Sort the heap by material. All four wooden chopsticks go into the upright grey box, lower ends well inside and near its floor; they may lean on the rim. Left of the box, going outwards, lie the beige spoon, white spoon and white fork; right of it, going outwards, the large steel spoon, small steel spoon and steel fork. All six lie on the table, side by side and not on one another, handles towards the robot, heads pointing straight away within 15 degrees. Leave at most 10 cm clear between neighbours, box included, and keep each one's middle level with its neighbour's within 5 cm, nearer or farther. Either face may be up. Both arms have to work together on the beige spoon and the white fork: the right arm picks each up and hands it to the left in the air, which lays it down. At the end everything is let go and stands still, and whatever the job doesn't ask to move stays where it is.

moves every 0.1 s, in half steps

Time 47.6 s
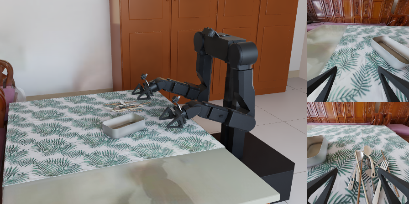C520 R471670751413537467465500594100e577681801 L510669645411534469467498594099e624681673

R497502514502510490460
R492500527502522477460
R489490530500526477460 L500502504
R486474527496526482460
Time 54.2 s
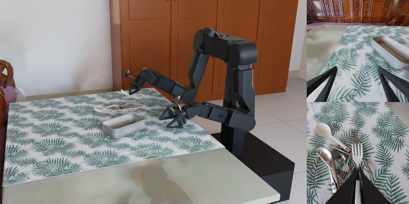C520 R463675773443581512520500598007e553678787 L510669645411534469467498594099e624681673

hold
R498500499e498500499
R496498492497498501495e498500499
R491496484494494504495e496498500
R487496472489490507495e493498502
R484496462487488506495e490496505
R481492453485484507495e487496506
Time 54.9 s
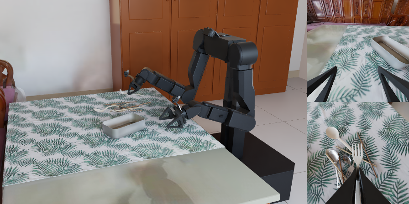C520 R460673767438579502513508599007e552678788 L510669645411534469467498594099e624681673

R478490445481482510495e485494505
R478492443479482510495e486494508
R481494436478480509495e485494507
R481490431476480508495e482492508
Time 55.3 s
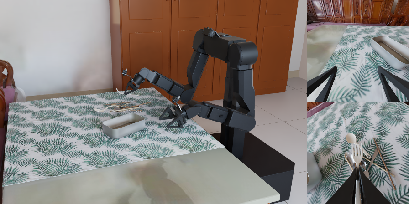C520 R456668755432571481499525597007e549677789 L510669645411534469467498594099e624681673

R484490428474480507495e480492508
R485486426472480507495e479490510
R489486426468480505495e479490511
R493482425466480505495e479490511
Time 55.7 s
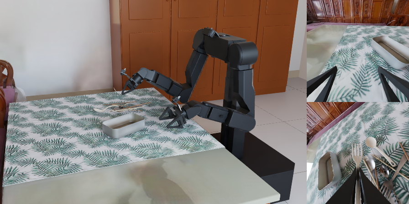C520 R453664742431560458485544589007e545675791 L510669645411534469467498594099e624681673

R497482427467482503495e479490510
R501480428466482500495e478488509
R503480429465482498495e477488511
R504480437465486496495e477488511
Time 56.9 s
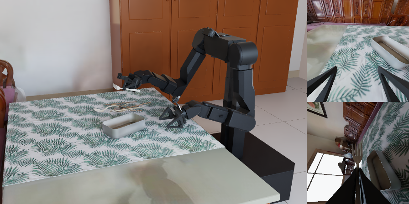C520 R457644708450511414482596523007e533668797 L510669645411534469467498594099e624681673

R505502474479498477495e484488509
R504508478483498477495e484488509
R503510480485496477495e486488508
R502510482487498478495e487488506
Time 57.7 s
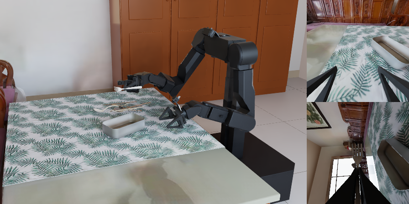C520 R460642701454504411507600501007e528664800 L510669645411534469467498594099e624681673

R498514493497500486495e492494504
R500514494498500489495e495496502
R499516497499500491495e497498501
R499516497500498494495e499498502
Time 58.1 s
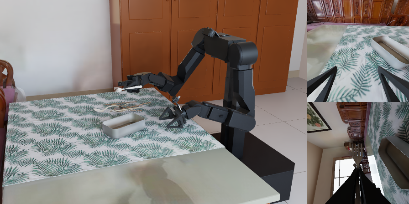C520 R460642701453503412512599497007e527663801 L510669645411534469467498594099e624681673

R498516499
R498514499
R499512497
R499510497
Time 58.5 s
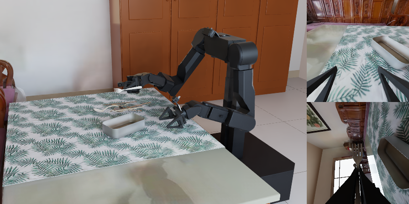C520 R460644701454504411514599498007e527663801 L510669645411534469467498594099e624681673

R498506499
hold
hold
hold
hold
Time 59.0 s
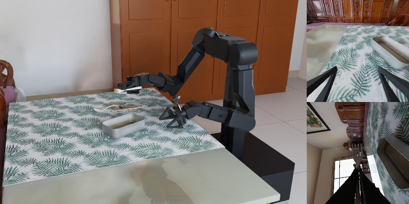C520 R459644701454505411514599498007e527663801 L510669645411534469467498594099e623681673

L491492514514506497460
L481484529529514491460
L467464531531516497460
L457440525531514503476
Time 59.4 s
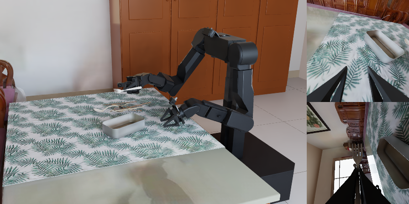C520 R459644701454505411514599498007e527663801 L509672651413547485474483595049e621681672

L459442525532514501492
L462450527532514499500
L463454525532512499500
L461454526532512499500
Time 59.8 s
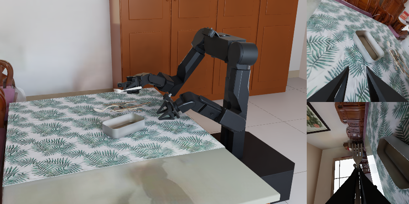C520 R459644701454505411514599498007e527663801 L503665660415552509484458589041e609681671

L460460528533514497500
L460460528533514497500
L461460526534514495500e441484470
L460460528536514496500e447482459
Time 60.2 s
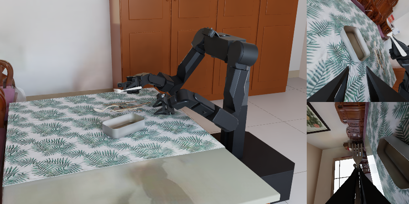C520 R459644701454505411514599498007e527663801 L498660667420550532490435576041e599680670

L462464527527516495500
L464466527530516494500
L462464533534516495500e450478469
L458460534536516496500e451476465
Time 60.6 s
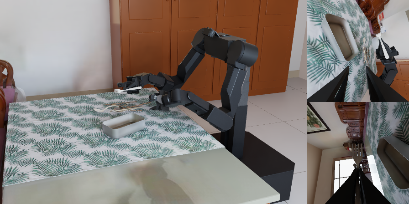C520 R459644701454505411514599498007e527663801 L494656673426544551493420559041e592677667

L465468526526518493500
L463466525530516494500
L463462531534516495500e452478480
L462462535536514494500e455476477
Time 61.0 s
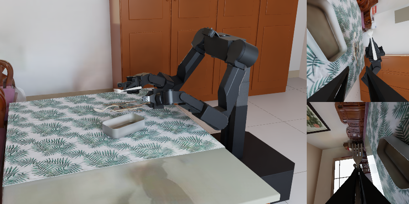C520 R459644701454505411514599498007e527663801 L488651682438532572494407536041e584674664

L465470526526516493500
L464466527532516495500
L464464529532514495500
L467466526527512495500e464476482
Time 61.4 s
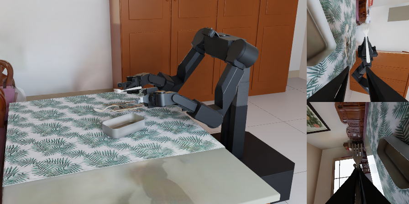C520 R459644701454505411514599498007e527663801 L484648687447521582492402519041e578672664

L473468516522510498500e473474464
L481488499503506497500
L482484502505504498500
L484476509509506499500e484482473
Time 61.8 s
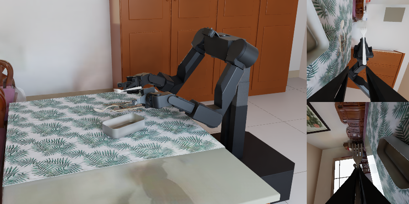C520 R459644701454505411514599498007e527663801 L482646690451512586489401508041e576670661

L481472510510506502500e483478466
L483484505503504499500
L482482502507504498500
L484476509511506500500
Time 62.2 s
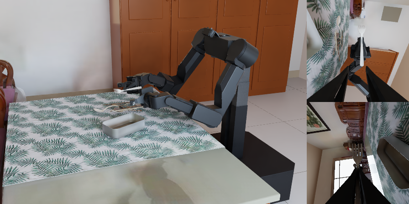C520 R459644701454505411514599498007e527663801 L480645692455506589486401499041e575668657

L483474506508504503500e484480475
L487476506e489482472
L491492495491502501500
L491486490
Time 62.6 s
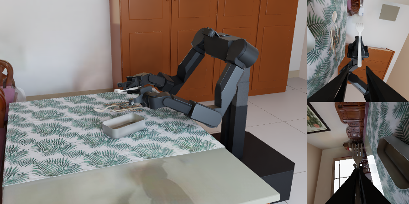C520 R459644701454505411514599498007e527663801 L480643694457502590486401495041e574666655

L490482492
L492482493
L493488495
L497496497
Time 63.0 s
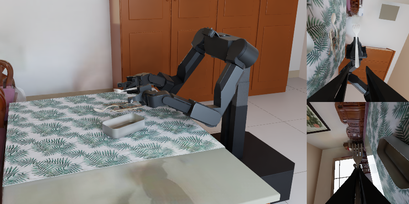C520 R459644701454505411514599498007e527663801 L479641693457502590488401496041e572665654

hold
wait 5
L492502523492496499500
L483504541484492498500
L492492546489498502500
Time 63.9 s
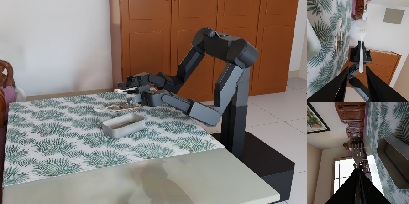C520 R459644701454505411514599498007e527663801 L476644694453510588484401503041e572665654

L494482547494502504500
L490488539495500502500e485494507
L491492537
L495492530497502503500
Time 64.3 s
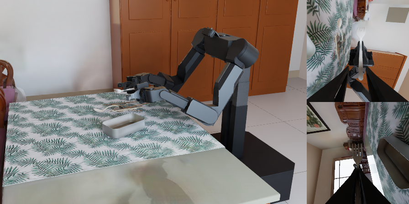C520 R459644701454505411514599498007e527663801 L474644701452515586485402509041e569664656

L495492526
L494492528
L494494528
L493494525
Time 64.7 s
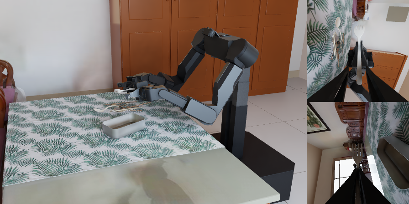C520 R459644701454505411514599498007e527663801 L473643704452515587485401509041e568663657

L492496523
L492496521
L496496516
L500496513
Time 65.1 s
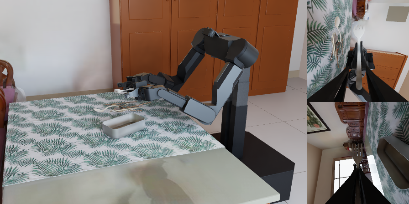C520 R459644701454505411514599498007e527663801 L472643705452515587485401509041e567663658

L500496511502502501460
L500496511502502501460
L500496511502502501473
L501496509502500501489
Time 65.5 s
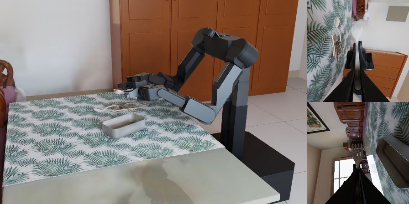C520 R459645701454506411515599499007e527663801 L472643706452515587486401509011e566663658

L501498509502500501489
L501498509502502501489
L502498507
R503498497 L502498507
L500498504
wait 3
R501500498500500500522
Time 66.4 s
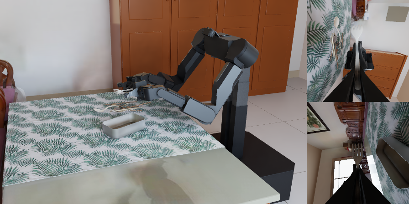C520 R459645701454506412515599499008e527663801 L472643706452514587486401508011e566663659

R501500498500500500522
R501500498500500500518
L500506489
L500506489
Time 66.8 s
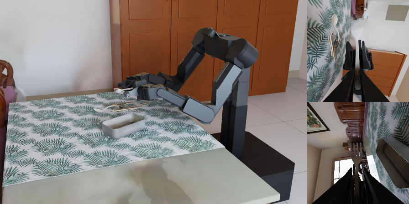C520 R459645701454506412515599499027e527663801 L472642708453513587486401508011e566663660

L499504491
L501504492
R511500528502500501500 L500504494
R522502555504498501500
R525498565e542520537
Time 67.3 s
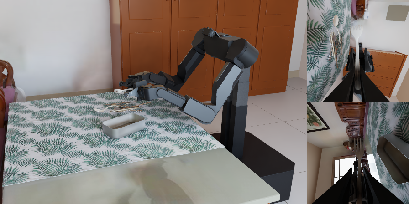C520 R462644705456506411514599500027e528663804 L472643707453514587486401508011e566663658

R503512567517498506500e526508533 L507512470488498498490
R493510549522494510500 L514524443474496497490
R491504535519492511500 L513522436471496498490
R478506543525492513500 L511510440472498500490
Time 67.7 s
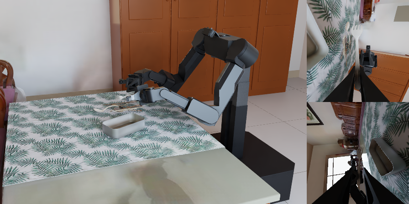C520 R462646713460515409509599512027e530662811 L474649697452528583482404522011e570661650

R479514539529490513500e478468532 L510506444470498502490
R479516533526492512500e481474523 L509504448473498503490
R477518534523494508500 L509508440472498500490
R473524543528492510500 L511514440468500499490
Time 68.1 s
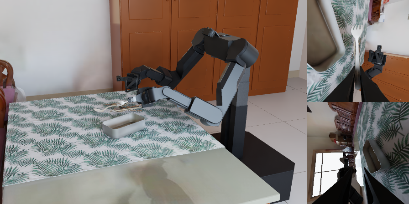C520 R461649718467527410500596529027e526656816 L477654686451545575480411540011e572657641

R471520543526494510500 L509506446472500500490
R472522541526494510500 L509506441472498500490
R478526537528492510500 L509512440470498500490
R475522538526494510500 L509510446474498501490
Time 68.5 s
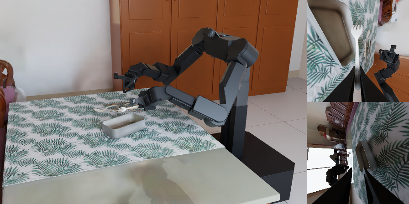C520 R457652724471540413491589544027e521648822 L480658673451559564477421556011e576652632

R474520542526494510500 L509508441472498500490e514460450
R474522542528492510500 L511512442468500499490e514454450
R477522540526494510500 L509508440470498500490
R473522543526494510500 L507508441472498500490
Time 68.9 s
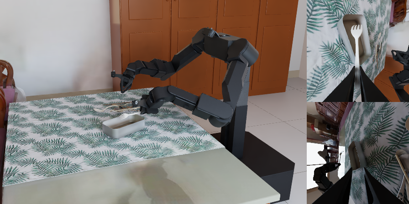C520 R455655729474551418481580557027e517641825 L483663661452572550474433570011e579645624

R475524544528492510500 L510514444470500500490
R474520542524494509500 L509510446475498499490
R475518546526494510500 L509508440473498499490
R475522546530492511500 L508512437468498499490
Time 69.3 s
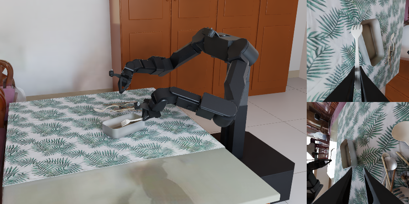C520 R452658734476561425472570566027e515636828 L485667651452580537472447580011e582642620

R476518542524494509500 L506510443475498499490
R473518543525496507500 L509512441475498497490
R474524548529494508500 L507516434469496497490e509466476
R475518544524494509500 L508512439473496499490e508468477
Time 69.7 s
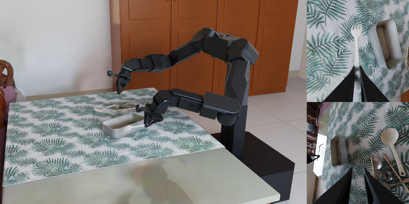C520 R449661740477573435462554575027e512629829 L488671639454587518470466589011e585636615

R474518548526494510500 L509512435471498498490
R475520550530492511500 L508516433471498498490
R477516545524494509500 L507516441475496497490
R474518548524494509500 L509518435473496499490
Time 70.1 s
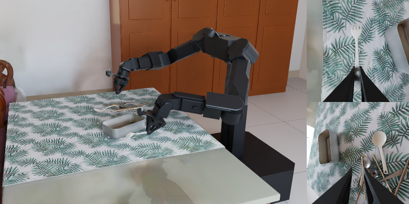C520 R446664745476580445453541579027e510625829 L491675628456590503468482593011e587633612

R474522552530492511500 L510520433467496496490
R476518547524496509500 L509518446476496495490
R475516550526494510500 L503530463487498500490
R473520556534490512500 L499542468493498502490
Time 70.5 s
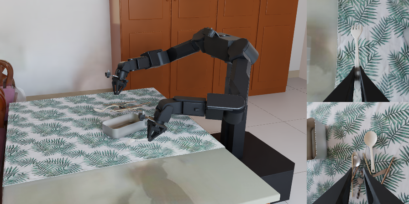C520 R443667751474586457444523580027e508621829 L492679618456589487468497595011e589631611

R477514545523496508500 L506542477
R478520543523496508500 L510530491
R477528545530492511500 L509520505
R479524539523496506500 L505516508
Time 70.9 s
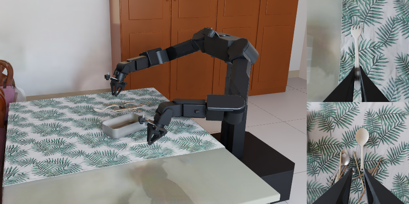C520 R440672758470591472437503578027e507618829 L492682615456589485466499594011e589632611

R485520522509500503500 L505516508
R486524514 L506516507
R489528513 L505512504
R492528510 L501506503
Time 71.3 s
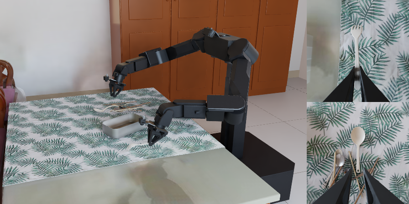C520 R437674759468591474437500578027e506618828 L493684615457589485466499594011e589632611

R495526507
R497528508
R498530510 L499502504
R498532510
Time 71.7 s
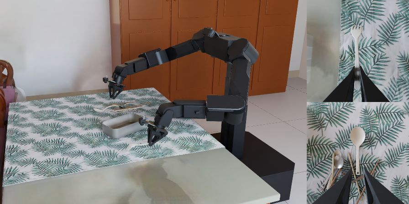C520 R436676759468591474437500578027e506619827 L493684615457589485466499594011e589632611

R499526508
R501520509
R503516510
R503514510
R503514510
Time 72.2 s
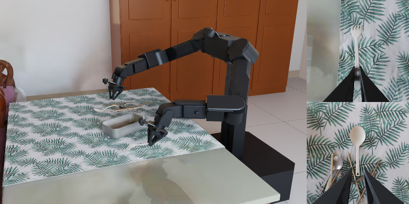C520 R436678759468591474437500578027e506619826 L493684615457589485466499594011e589632611

R501514509
R501512509
R500506506
hold
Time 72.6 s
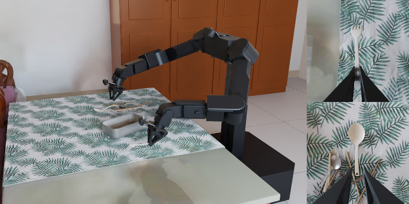C520 R436679760468591475437500578027e506620826 L493684615457589485466499594011e589632611

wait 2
R495528492 L497518501488500498490
R489556483 L495534502476502495490
R495552483 L497534514488502493490
R500538489 L498524510
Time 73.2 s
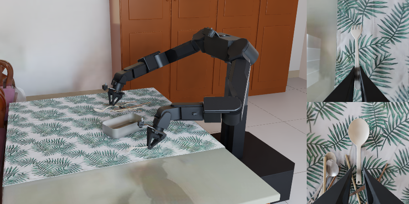C520 R435687757469592475437500577027e505623822 L492689616459588477468510594011e586634613

R491522497 L500516494
R491518501 L503512492
R497516497 L504508500
R501508492
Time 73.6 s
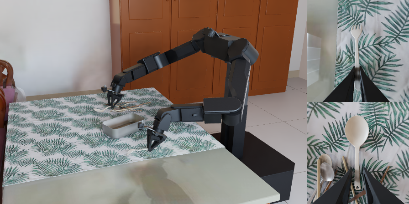C520 R434690757468591475438499578027e504624820 L492691615459588476466510594011e586635614

R500504496
hold
hold
R501500498498500499473 L499498502500500500527
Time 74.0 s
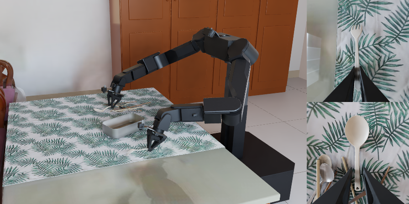C520 R434690757468591475437499578021e504624820 L492691615459588476466510594013e586635614

R501500498498500499473 L497498501500500500527
R501500498500502500486 L497500501500502500523
R501500498500502500491 L498498499500500500505
R501500496498500499491
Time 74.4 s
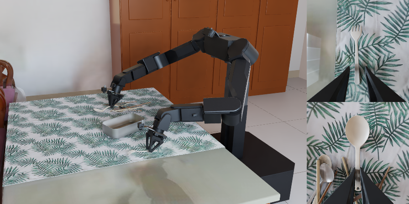C520 R434691757468591475438499578011e504624820 L492691616459588476467510594037e586635614

R501500496498498499491
hold
R502486501 L501468498
R502470501 L501438496
